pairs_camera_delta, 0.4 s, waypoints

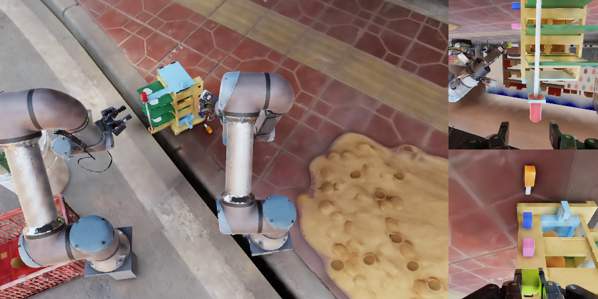R -90 -226 1562, -46 -21 86, -83 45 -34, 21. L -429 -164 1383, 81 -57 12, -57 -72 40, 52. Camera 1546, 6 -52 -85

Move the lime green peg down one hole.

R: position x=-2 y=-1 z=+2 rotation rx=-0.1 ry=+0.0 rz=-0.2 grip=-21 | L: position x=+0 y=+0 z=+0 grip=-1
